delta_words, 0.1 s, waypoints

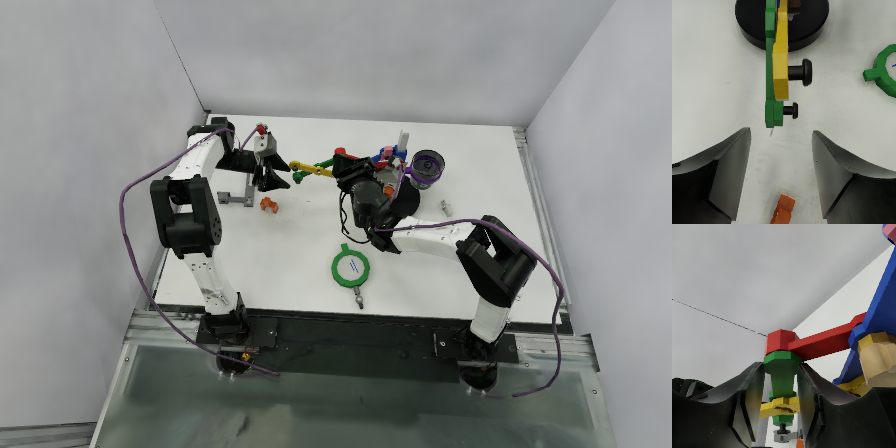R 17 702 556, -13 0 99, 51 86 6, 28. L -134 757 551, 94 34 8, 8 2 -100, 50. Camera 930, 0 88 47, 100 0 0

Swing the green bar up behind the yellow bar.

R right 0 close 28 L right 11 down 5 away 1 tipright 1 open 1
